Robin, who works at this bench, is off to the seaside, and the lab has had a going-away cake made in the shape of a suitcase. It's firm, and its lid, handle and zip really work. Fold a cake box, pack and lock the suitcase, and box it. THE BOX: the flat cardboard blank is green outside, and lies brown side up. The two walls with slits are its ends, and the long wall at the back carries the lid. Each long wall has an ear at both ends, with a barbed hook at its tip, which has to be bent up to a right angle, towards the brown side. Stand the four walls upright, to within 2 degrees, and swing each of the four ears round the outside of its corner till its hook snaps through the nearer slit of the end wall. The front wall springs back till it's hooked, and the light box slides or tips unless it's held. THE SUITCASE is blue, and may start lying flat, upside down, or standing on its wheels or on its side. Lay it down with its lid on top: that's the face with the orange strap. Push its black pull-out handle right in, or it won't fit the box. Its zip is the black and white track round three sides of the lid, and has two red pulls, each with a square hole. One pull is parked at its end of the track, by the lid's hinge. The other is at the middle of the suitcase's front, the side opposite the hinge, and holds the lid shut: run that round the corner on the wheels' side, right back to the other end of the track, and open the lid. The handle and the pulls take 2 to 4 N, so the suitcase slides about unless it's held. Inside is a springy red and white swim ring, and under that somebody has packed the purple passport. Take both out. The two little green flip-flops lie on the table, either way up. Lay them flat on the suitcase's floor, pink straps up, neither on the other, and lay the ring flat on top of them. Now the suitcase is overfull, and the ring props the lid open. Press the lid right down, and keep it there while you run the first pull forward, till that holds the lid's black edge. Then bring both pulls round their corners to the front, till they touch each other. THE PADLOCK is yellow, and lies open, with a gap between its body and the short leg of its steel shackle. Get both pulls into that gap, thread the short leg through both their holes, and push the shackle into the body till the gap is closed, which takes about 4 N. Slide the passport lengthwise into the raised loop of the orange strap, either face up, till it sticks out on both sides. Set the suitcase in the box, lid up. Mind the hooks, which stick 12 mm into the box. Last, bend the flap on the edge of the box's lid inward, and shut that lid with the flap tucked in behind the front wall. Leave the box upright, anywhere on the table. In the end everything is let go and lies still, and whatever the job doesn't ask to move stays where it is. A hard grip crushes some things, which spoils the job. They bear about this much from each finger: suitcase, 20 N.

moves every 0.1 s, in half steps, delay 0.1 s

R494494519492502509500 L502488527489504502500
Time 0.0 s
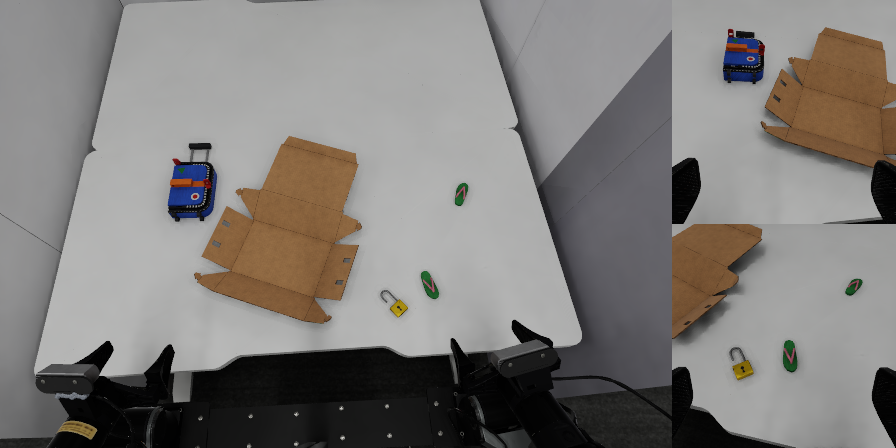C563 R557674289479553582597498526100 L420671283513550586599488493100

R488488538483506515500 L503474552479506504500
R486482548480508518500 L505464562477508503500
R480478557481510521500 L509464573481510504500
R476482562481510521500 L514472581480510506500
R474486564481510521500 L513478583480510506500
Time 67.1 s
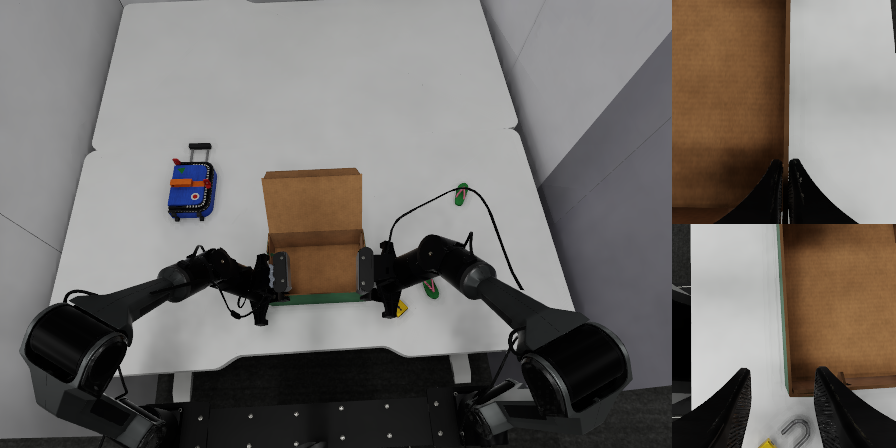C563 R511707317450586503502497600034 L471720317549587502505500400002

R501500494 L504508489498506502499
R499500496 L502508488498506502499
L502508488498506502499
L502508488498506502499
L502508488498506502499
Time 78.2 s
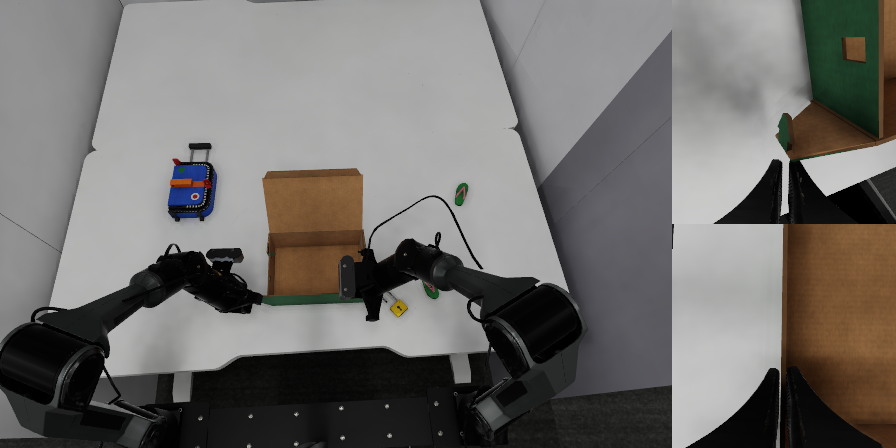C563 R504720317450587499496499600002 L451721312530595496594469486003

R508524500 L524500550500472500500
R508524500 L523500546500476500500
R508524500 L523500544502480500500
R508524500 L524500540502488500500
R508524500 L523500538504494501500
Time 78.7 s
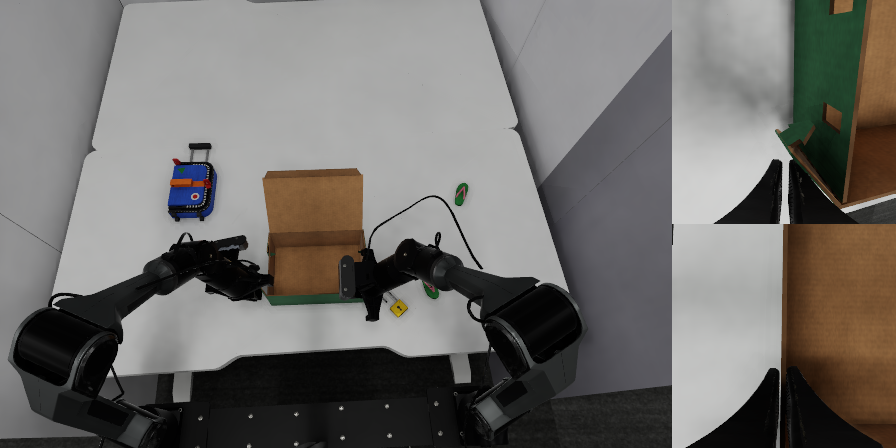C563 R504720317450587499497499600002 L456721318531595499595469501003

R508524500 L520500533
R508524500 L519498525
R508524500 L518498520
R508524500 L523498519
R508524500 L526496520
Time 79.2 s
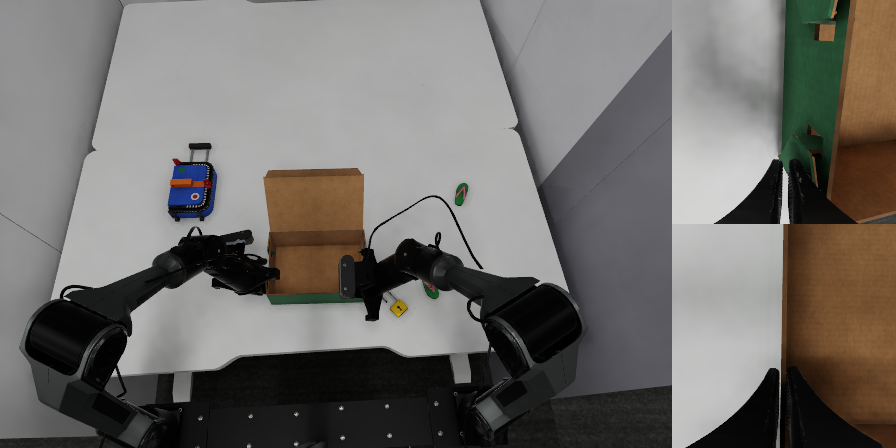C563 R504720318450586499498499600002 L458722321530595500595470503002

R509524498497498495499 L531496519
R509524498499498496499 L523496517
R509524498499498494499 L521496515
R508524500499498494499 L496496511
R509524498499498494499 L472496506
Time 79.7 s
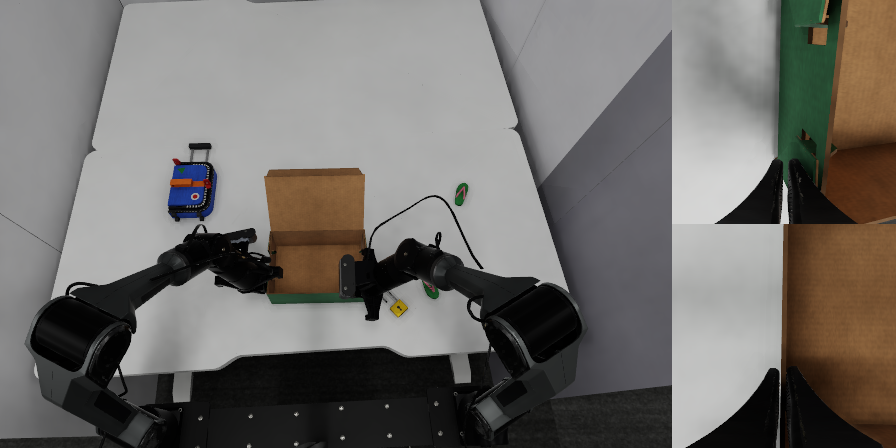C563 R504720318450586499498499600002 L459722322529596500596471503002

R509524498499498494499 L458474505502498498540
R509524498499498496499 L447452501502498498540
R509524498499498496499 L449424497500500500528
R509524498499498494499 L455406492498502502509
R509524498499498494499 L468432495
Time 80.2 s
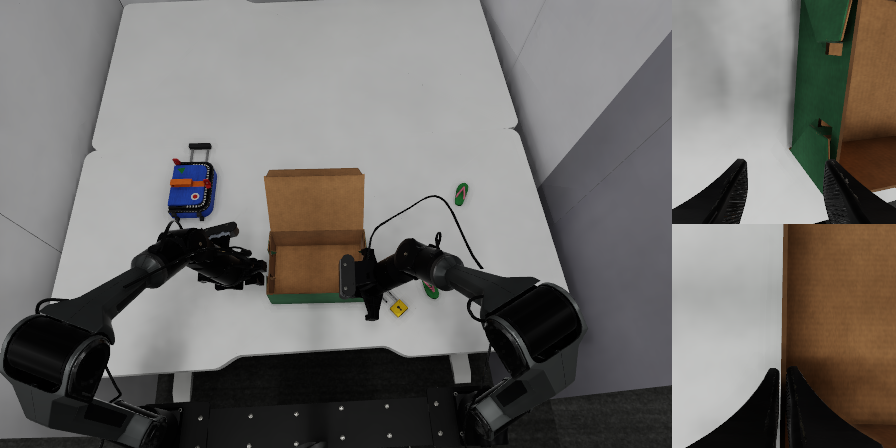C563 R504720318450586499498499600002 L453715323532595503595468504043

R509524498497498493499 L480464498
R509524498497498493499 L488490499
R509524498 L491496502
R509524498 L491496506
R508524500 L491496506
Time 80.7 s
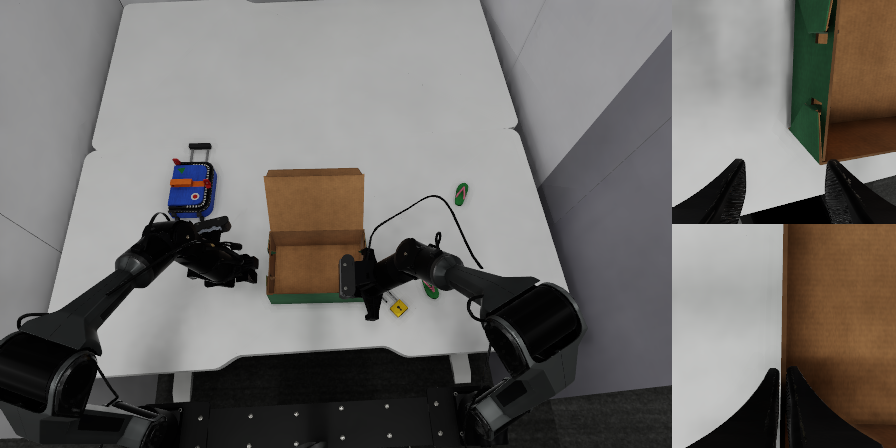C563 R504720318450586499498499600002 L451707322532595502595468502045

R508524500 L493496505
R509524498 L496498501
R509524498
R509524498
R509524498
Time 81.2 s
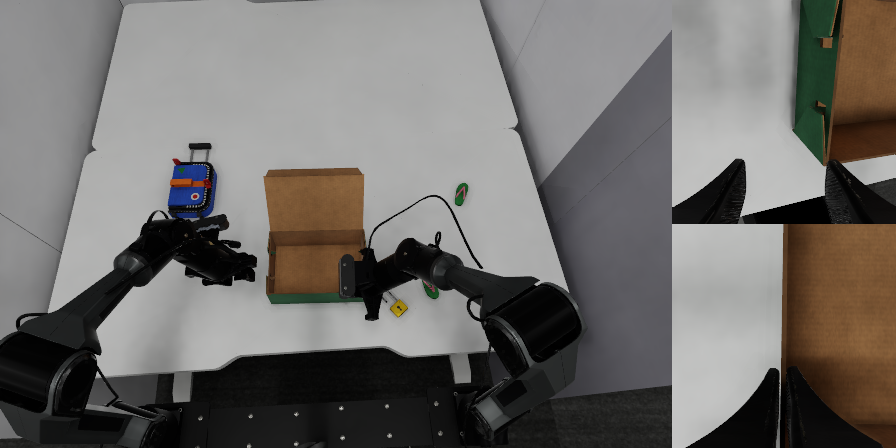C563 R504720318450586499498499600002 L449706323531595502595469503045

R509524498
R507504497499500496499 L490500529505500503537
R504486499498502498499 L480500557511498504537
R504470501 L473502578515498507522
R504472501 L480506557509500506500
R498470512502506502499 L477506559511502506500
